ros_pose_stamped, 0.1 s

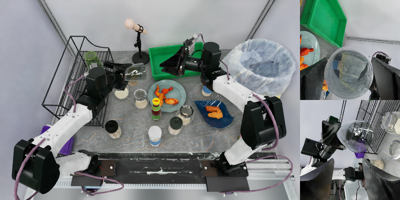R 375 -28 297, 34 94 -8, 26 -17 -95, 47. L 375 135 264, 91 -32 -27, 22 -20 96, 72. Camera -115 15 860, 50 3 -87, 1 -100 -3
right_pose: {position: {x: 0.3755, y: -0.0278, z: 0.2966}, orientation: {x: -0.734, y: 0.014, z: -0.216, w: 0.643}}
right_gripper: {position: 0.0471}
left_pose: {position: {x: 0.3754, y: 0.1349, z: 0.2637}, orientation: {x: 0.676, y: 0.422, z: 0.378, w: 0.470}}
left_gripper: {position: 0.0720}

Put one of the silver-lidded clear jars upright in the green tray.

right_pose: {position: {x: 0.3419, y: -0.0555, z: 0.2828}, orientation: {x: -0.746, y: -0.112, z: -0.241, w: 0.611}}
right_gripper: {position: 0.0518}
left_pose: {position: {x: 0.3810, y: 0.1740, z: 0.2793}, orientation: {x: 0.718, y: 0.451, z: 0.403, w: 0.345}}
left_gripper: {position: 0.0308}
